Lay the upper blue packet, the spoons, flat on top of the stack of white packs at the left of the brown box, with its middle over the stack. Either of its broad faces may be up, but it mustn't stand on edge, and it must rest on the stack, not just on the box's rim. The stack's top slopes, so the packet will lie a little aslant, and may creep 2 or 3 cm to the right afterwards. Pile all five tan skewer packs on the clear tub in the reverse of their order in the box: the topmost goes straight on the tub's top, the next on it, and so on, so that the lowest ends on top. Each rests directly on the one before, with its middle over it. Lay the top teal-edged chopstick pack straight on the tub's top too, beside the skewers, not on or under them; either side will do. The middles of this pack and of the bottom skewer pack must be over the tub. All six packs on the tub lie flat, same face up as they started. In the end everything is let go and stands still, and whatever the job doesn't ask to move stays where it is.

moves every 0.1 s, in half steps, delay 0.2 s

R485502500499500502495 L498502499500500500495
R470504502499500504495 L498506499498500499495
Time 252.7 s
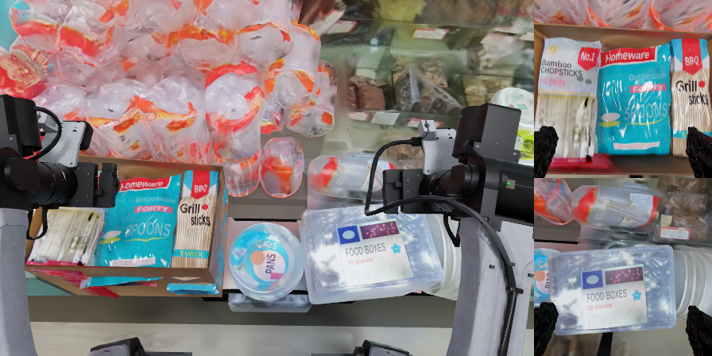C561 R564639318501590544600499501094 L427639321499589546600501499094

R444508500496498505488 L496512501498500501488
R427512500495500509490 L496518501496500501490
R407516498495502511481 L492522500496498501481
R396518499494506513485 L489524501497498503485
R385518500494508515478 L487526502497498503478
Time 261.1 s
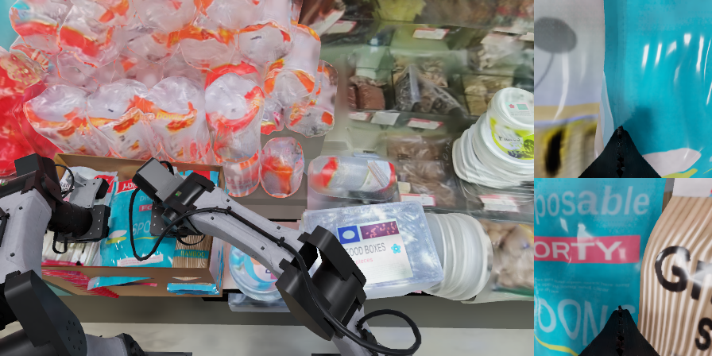C561 R450689321465592515593534509000 L416690318518597516598481501000

R494492500 L512494501504502495500
R494492500 L513494498502502494500
R494494500 L513496498500500494500
R496494499 L514496496500500494500
R496494499 L514498494498500493500
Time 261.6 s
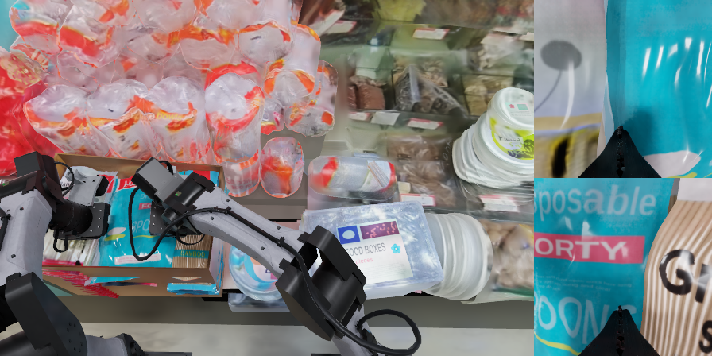C561 R450689321464592516593535509000 L416690320517597519599483500000

R496494499 L514498496498502493500
R497494497 L514498494498502493500
R497496497 L512498493498500493500
R496482499 L514488494498500493500
R496468499498498506500 L514476494498500493500
R496456499499498510500 L514466494498502493500
R496444499499496512500 L514456494498502493500
R496430499497496516500 L516444494498502493500
R496414501498496520500 L516436494496502493500
R498404501499496525500 L518428495494502492500
R500398500500494527500 L519426493495504490500
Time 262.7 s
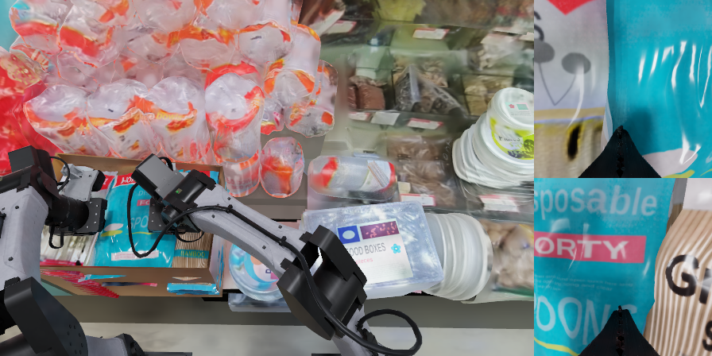C561 R449686322461591516592538509000 L415685322516596521599484500000

R500396500500494529500 L519430491493504490500
R499394502499494531500 L517436490491502489500
R486398506501494532500 L507442492489504488500
R474402509503494532500 L494452492489504488500
R455420510504494528500 L473476492486504490500
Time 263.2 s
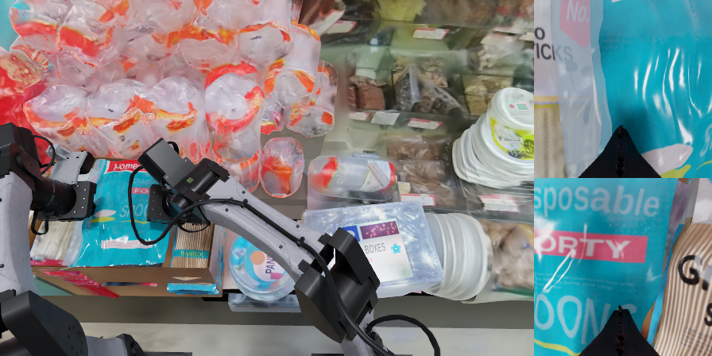C561 R448676323450586514587549509000 L415670324515596524599485498000

R439436509505496526500 L458496488487502488500
R426454512503496524500 L446510486486502490500
R418478511502498521500 L442516485486504490500
R414492510501498519500 L442514485486506492500
R416494511501498517500 L444512486488506490500
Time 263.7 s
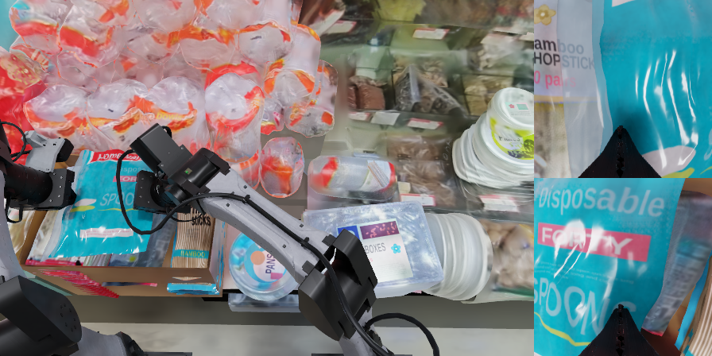C561 R440667325440579514580559511000 L407664326516595525599484498000

R417490513501498517500 L444510486488506490500
R419492512501500517500 L446510484489506488500
R423496513500500515500 L451514483489506488500
R428500512500500513500 L454518480487506488500
R449500510499500510500 L475518478487506488500
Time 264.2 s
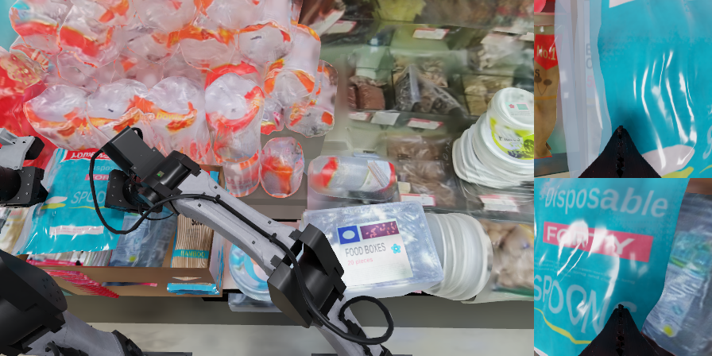C561 R426669327434574514575565512000 L392665328515596525599485497000

R469510506500502506500 L495528476484506485500
R474516509502502507500 L499536468481504486500
R474516509502500507500 L499534468481502486500
R476526510505500506500 L499542468481500488500
R477532508505500506500 L497546468481498488500
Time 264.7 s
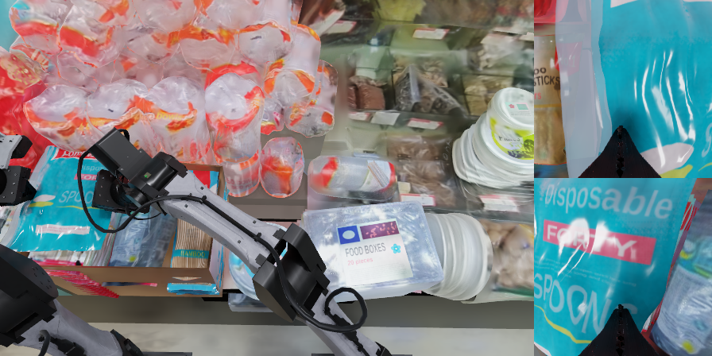C561 R420670327433573513574566511000 L387666329516595527599485494000

R477536508505500506500 L497548468480498490500
R476528510505500506500 L496540470482498491500
R476520510507500506500 L494538471481498492500
R476522510507500506500 L494540471481498492500
R478526510507500506500 L494544471481498492500
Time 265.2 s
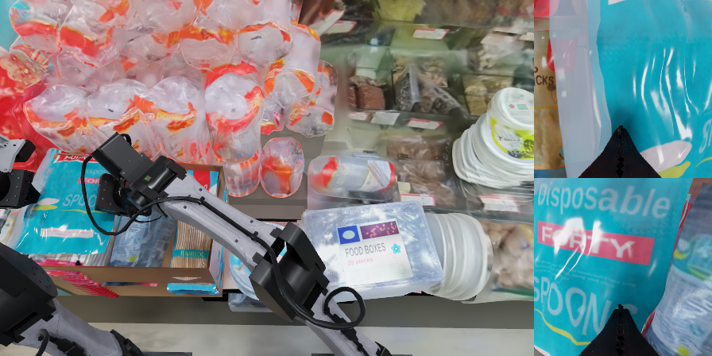C561 R420674327434574512575565510000 L387669329518595526598483493000

R479530508507502504500 L494546471481498492500
R479524508507502504500 L494540471481498492500
R479518508507500504500 L494536469481498492500
R479518508507500504500 L494534469481498494500
R479518508507500504500 L494534469481498494500
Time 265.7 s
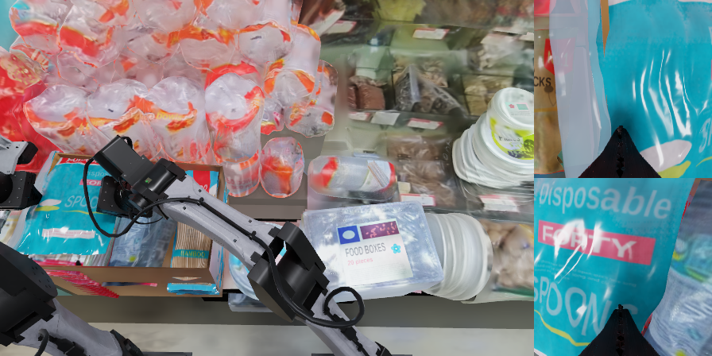C561 R420676327434574512575565509000 L387670329519595526598483493000

R479518508507500504500 L494534469481498492500
R479518508507500504500 L494532469481498492500
R479518508507500504500 L494532469481498494500
R479518508507500504500 L500528473483498495500
R479518508507500504500 L500528473483498495500
R479518508507500504500 L500528473483498495500
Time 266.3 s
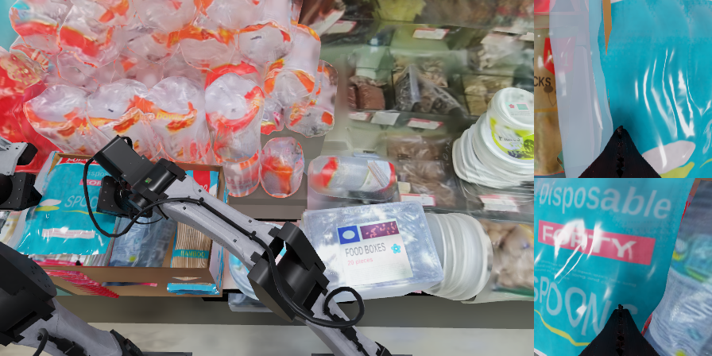C561 R420676327434574512575565509000 L387671329519595526598482493000

R485516508507500504500 L495528474483498495500
R491512508507500504500 L489528474483498495500
R500510508507500504500 L480522475483498495500
R508506509507500504500 L472518475482498497500
R515500506505500504500 L464512475482498499500
R523494507 L457508475482498503500
R536484504 L453496476488498507500
R549476502504500499500 L448486477493498510500
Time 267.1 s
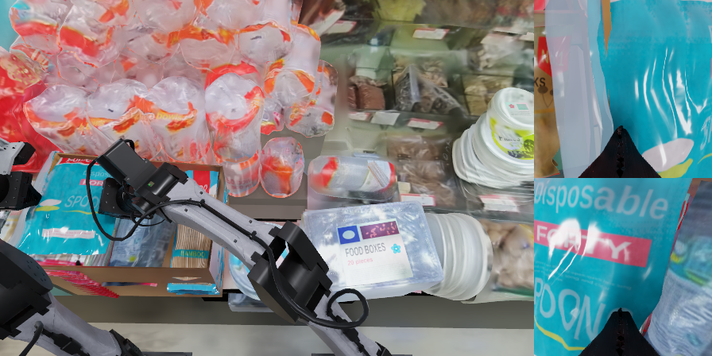C561 R420678327432573513574567510000 L387671329525594524597476493000

R571456498507502498500 L448466477504496516500
R593434496509502496500 L453444482515496519500
R619424499513506491500 L472432488523496521500
R635426502513508485500 L492418493527498522500
R661450505512514474500 L530424496523498521500
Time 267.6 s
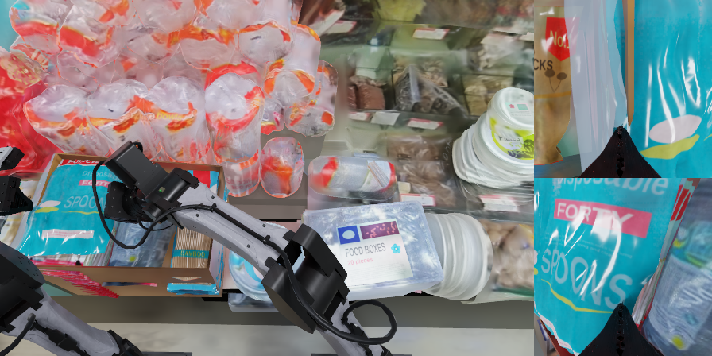C561 R424672323429569512570570515000 L383670325528594521596473495000

R680478503507516462500 L557440498517500520500
R697504495504518451500 L573460500511498518500
R705514491501520446500 L574468511511496518500
R712518489502522444500 L569472514509492519500
R715518486500522442500 L563472514511490520500
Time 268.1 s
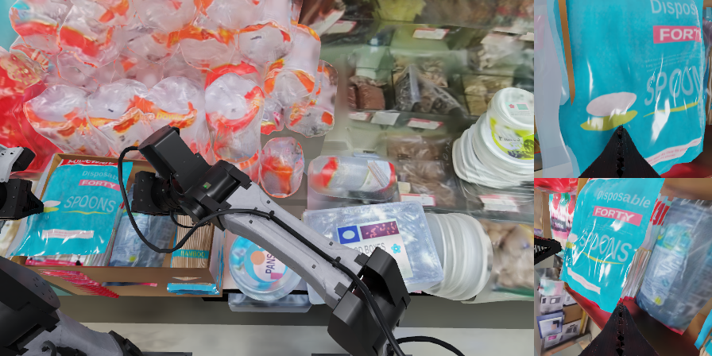C561 R444654321429568519570568521000 L396664321527593524596474491000

R718516482500520442500 L561472514510488522500
R717518478498520441500 L559474511510488522500
R721524473497520441500 L555476512508486521500
R720528466497522441500 L552480513509486519500
R721532465493524444500 L544486513507486519500
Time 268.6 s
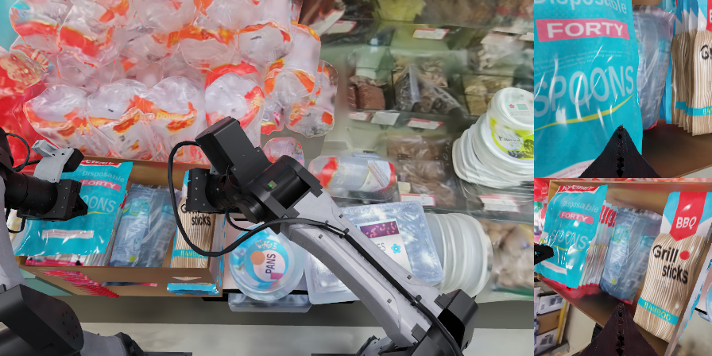C561 R472646320441575529580556519000 L417663320528594520596474489000

R719536462493524446500 L540490512508486517500
R718538462492526450500 L534492512508486515500
R715542457489526453500 L532494511508486515500
R710542453486526456500 L530494513509486513500
R704540449485524458500 L531496515511486514500
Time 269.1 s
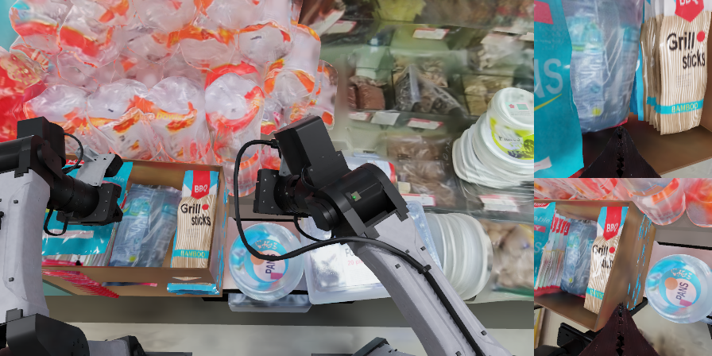C561 R502642319455580540589544512000 L433665317527595513596474491000

R696540443482522461500 L533496516511488512500
R688540434481520465500 L534496518511488512500
R677540429478518469500 L536496521512488510540
R664540425476514474500 L538498521512488510540
R654540422475512478500 L538498519512488508540
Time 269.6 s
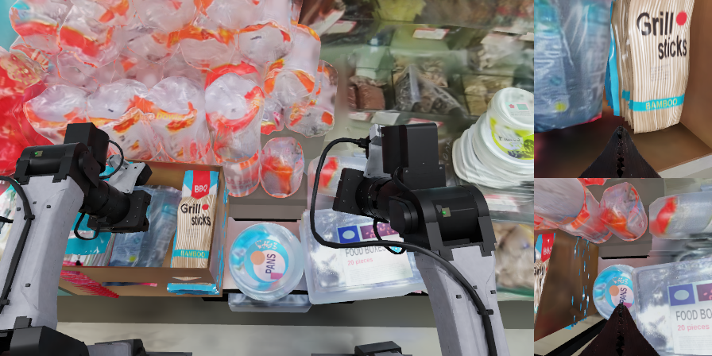C561 R538641320476581553595531495000 L445669313528596504596472493007

R646534422476510481500 L539500522512488508540
R632532420477510485500 L534500525512488508540
R621528423478510489500 L531502528513488506528
R611530426476512495500 L520508533513488506512
R604530424478514498500 L513514535513488506500
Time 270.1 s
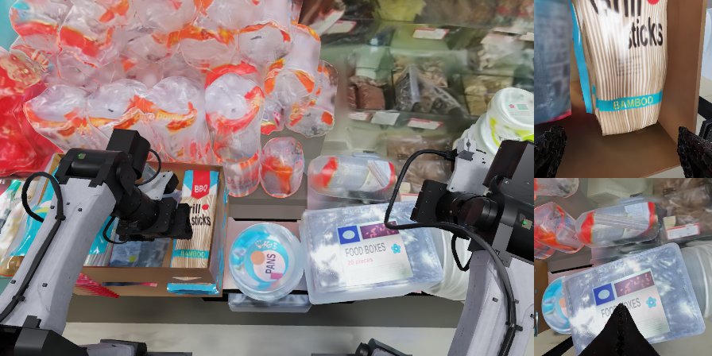C561 R571641315495582557596519480000 L457672310528596497596472495086

R594532421479516502500 L508518538513490506500
R588530421480518505500 L507520540513492506500
R573528428480518505500 L507518542513492506500
R561528434481516507500 L506514543513494506500
R537526444483512510500 L502508542515494504500
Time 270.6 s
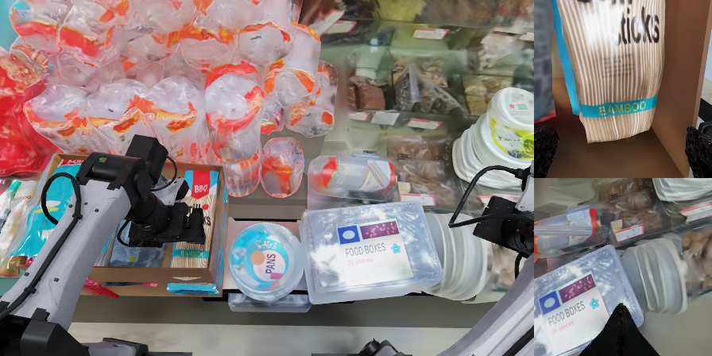C561 R597642308509582556593513466000 L461677309527596493596473498093

R523522450485510510500 L500504542517494505500
R504520459485506510500 L497498539517494505500
R495520461486506511500 L497496539519494506500
R490520464486506511500 L495494538517496505500
R490520464484506512500 L495494538517496505500
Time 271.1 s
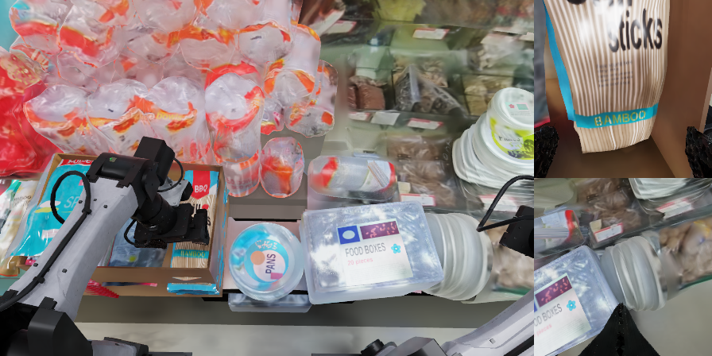C561 R606643304513583555592511462000 L462680309527596491596473500093

R488522463484506512500 L495494538517496505500
R488522461484506512500 L495492538520496504500
R486522463483506514500 L494492534517496505500
R482522468485504514500 L494492527513498504500
R480520475486502513500 L495490517510498503500
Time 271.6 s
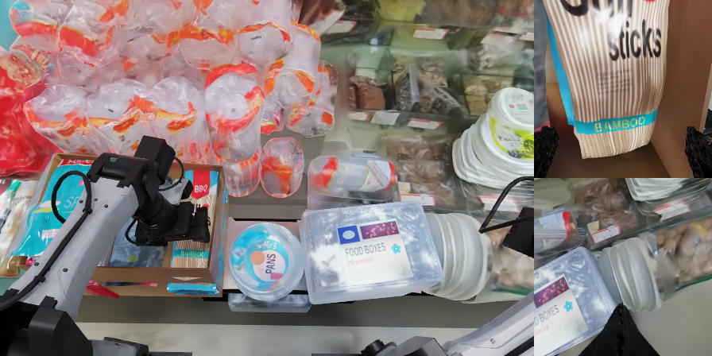C561 R607643304514583555592510461000 L462680311527596494596473500093

R481516480489502509500 L499490512508498502500
R486510485491502508500 L500490508506500500500
R490506491494502505500 L501490504
R495504496 L501492502
R498500499 L500494500
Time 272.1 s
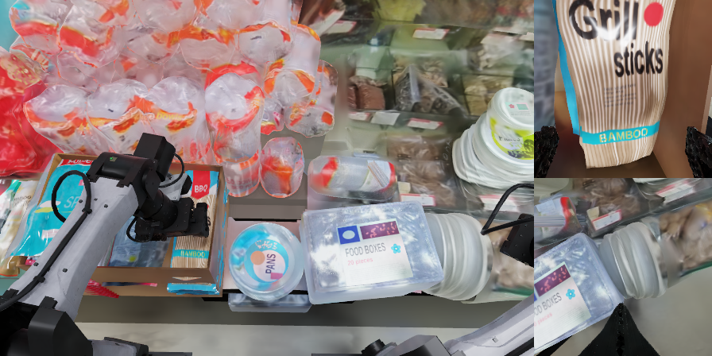C561 R605645300510586550590512459000 L461680314525597498597475500093

L501496498
L501496498
hold
hold
hold
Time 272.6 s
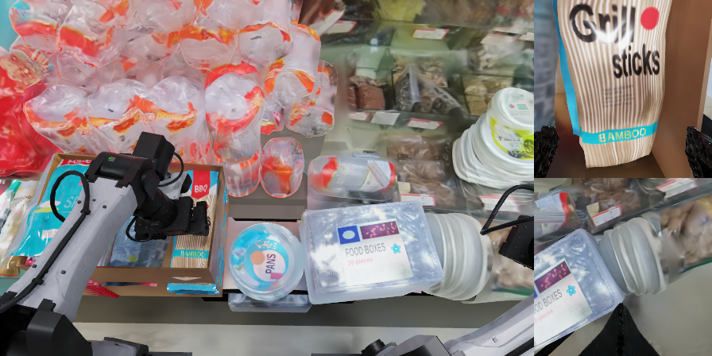C561 R604646300510587548590513459000 L461679314525597500597475500093

hold
L502506499
L505512497
L507516498499502498500
L507522496
L508522494
L507522490
L507518492
L505518489495502496500
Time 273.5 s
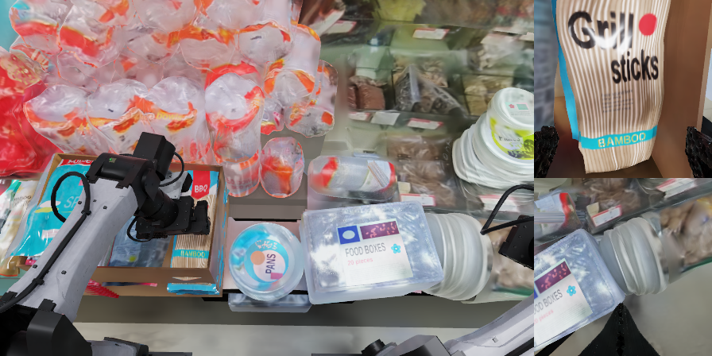C561 R604646300510587548590513459000 L462680315525597501597475499093

L505516489494502498500
L503516488494502498500
L505512491
L504508493
L503504497
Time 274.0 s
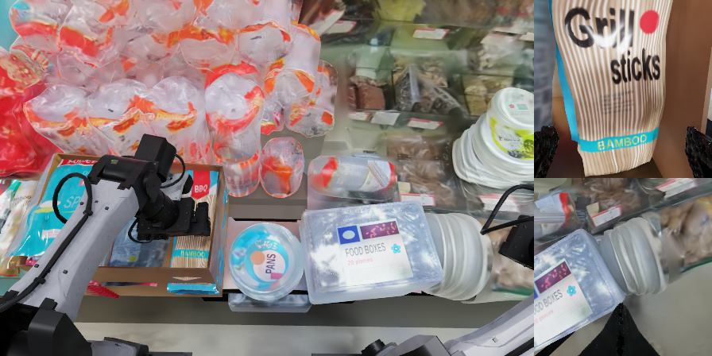C561 R604646300510587548590513458000 L462681314525597500597475499093

hold
hold
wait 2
L500518500
L500530500
L500538500
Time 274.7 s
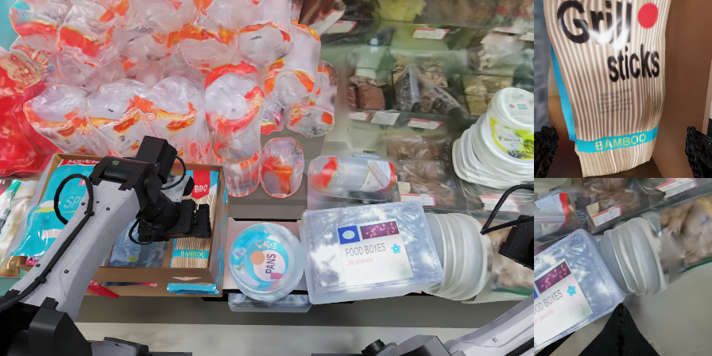C561 R604646300510587548590513458000 L462682314526596499596474498093

L501526504
L502522509
L502520509
L501524504
L499522504
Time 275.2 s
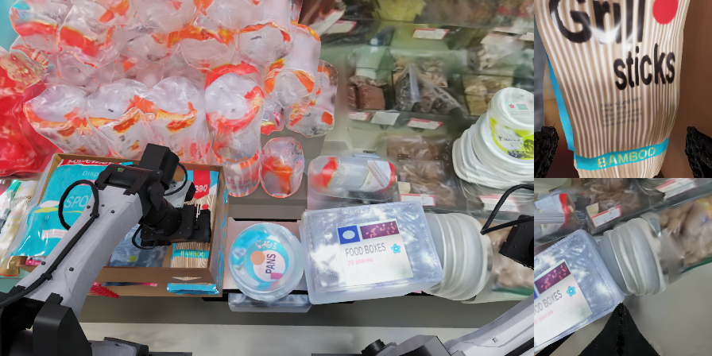C561 R605646300510587549590513458000 L462687313526596499596474498093

L501522504
L501522504
L499522504
L499516504
L499510504
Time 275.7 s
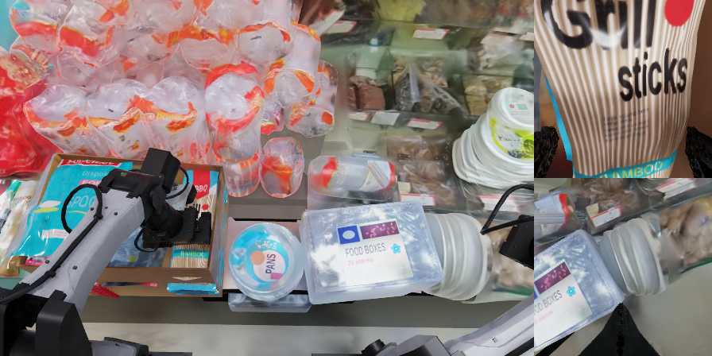C561 R605646300510587549590513458000 L462690313527596500596473498093

L499508502
L499508502
L499508502
L498506499
L498504499
hold
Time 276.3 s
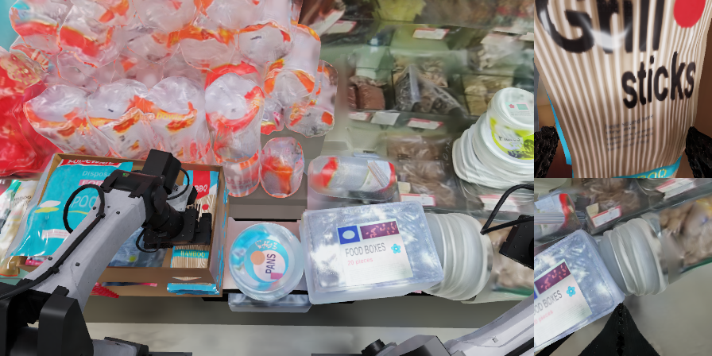C561 R605646300510587549590513458000 L462691313526596499596474498093

hold
L490496499500498513495
L481490501500498527495
L472484502501498540490
L463476504501496548493
L466478503501494538500
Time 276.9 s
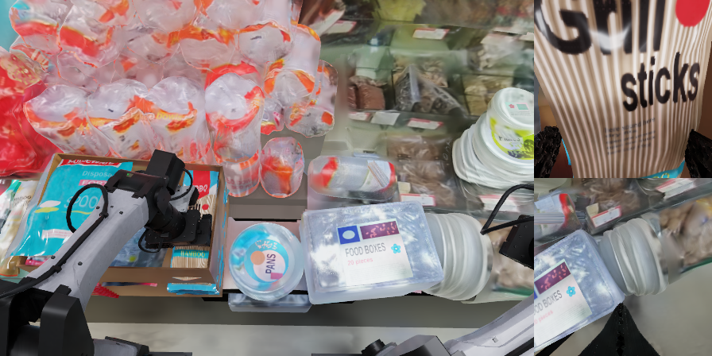C561 R605646300510587549590513458000 L462692313522598499598478497087

L469484499500492527500
L475488499499492518500
L477486500500494515500
L479488500500494515493
L481488501499494512493
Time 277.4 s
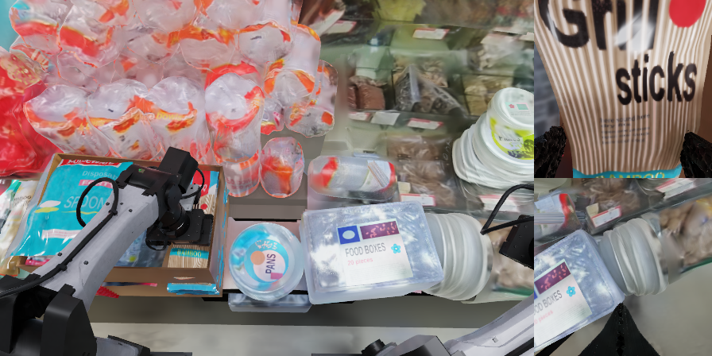C561 R605646300510587549590513458000 L461691314509600500599491496082

L485490500499494510486
L492492500501496504486
L496496499499498502486
L500496500500500500493
L500496500500500500493
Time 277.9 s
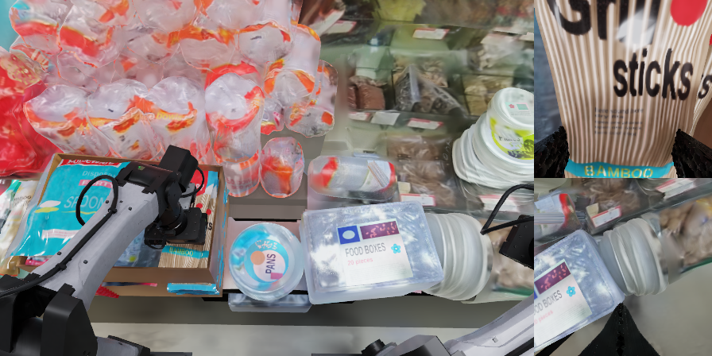C561 R605646300510587549590513458000 L458690314503600499600497498072

L502474501501500498493
L502450501
L503416503
L502396499
L524404488499516498490
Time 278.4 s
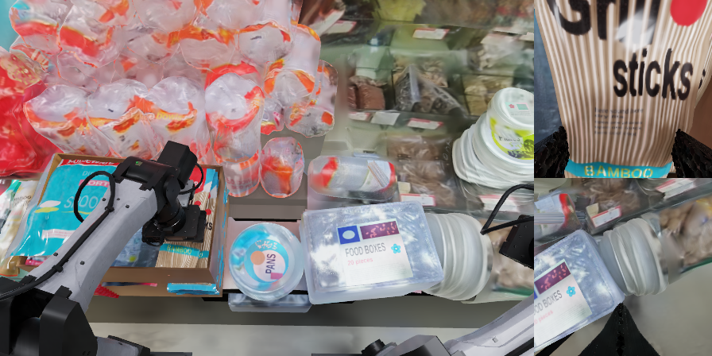C561 R605646300510587549590513458000 L458685314502600499600498499072

L547424476494530500490
L570462468491544502490
L577490471491550502490
L578504475493552502490
L580504482496552499490
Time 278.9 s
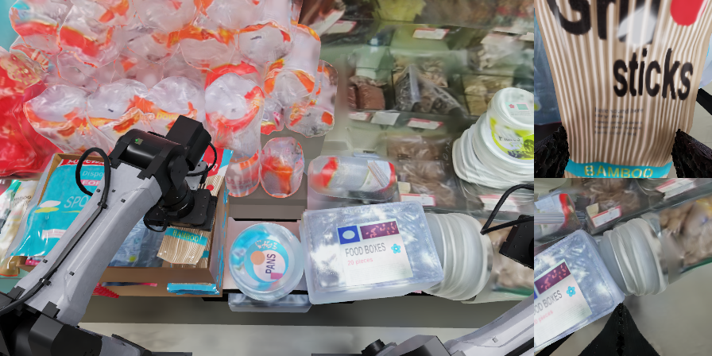C561 R605646300510587549590513458000 L467668314503600501599497485072

L584502489499552498490
L586500492501554496490
L586502492501554496490
L586502490499556496490
L587506488499556498490
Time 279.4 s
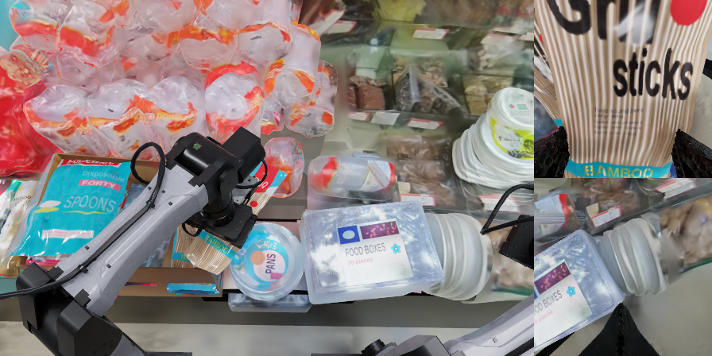C561 R605646300510587549590513458000 L483669310501600498589498454072

L587508486499556498490
L587516482499556498490
L585520481499554498490
L560516486499540498490
L560520486499540498490
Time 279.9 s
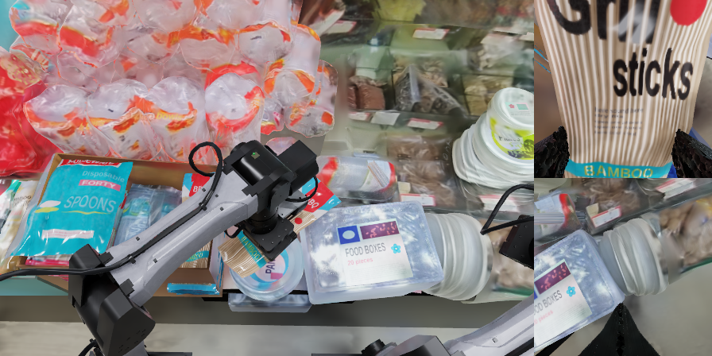C561 R605646300510587549590513458000 L501670307501600498569498427072

L567526486499540496490
L564524487499538496490
L570532481499540496490
L578534483500542494490
L572530488500538492490
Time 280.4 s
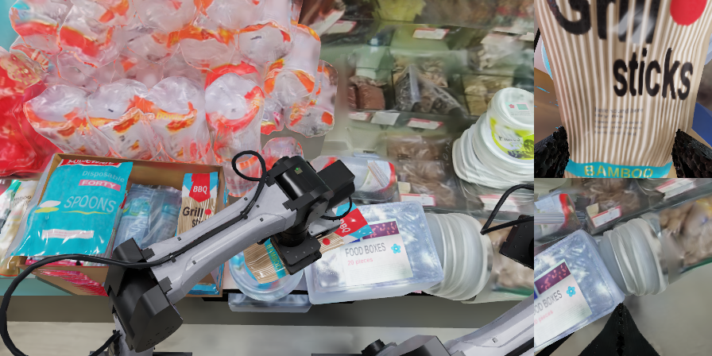C561 R605646300510587549590513458000 L512675302498600496550497413072

L577532487500540492490
L572532490500538492490
L572528490501536490490
L559524492500530492490
L545526496500522492490
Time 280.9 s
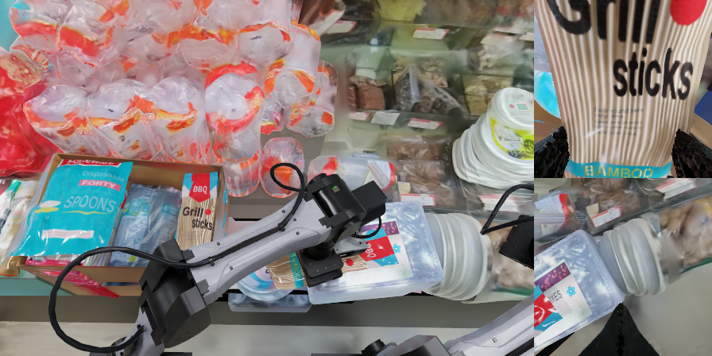C561 R605646300510587549590513458000 L524680298497600496530497405072

L535528502500516492490
L530530503500514492490
L529534500500514492490
L525538499500512494490
L520534497499512496490
